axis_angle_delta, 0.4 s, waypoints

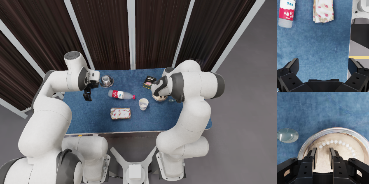R 458 -256 47, 0 0 -100, 2 100 0, 22. L 333 252 318, -1 0 -100, -100 0 1, 85. Camera -171 -18 1139, 52 -3 -85, -4 -100 1

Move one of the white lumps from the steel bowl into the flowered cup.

right position: -0.2 0.2 -1.4; rotation: -0.38 -0.55 0.74 0.1; gripper: 2.2
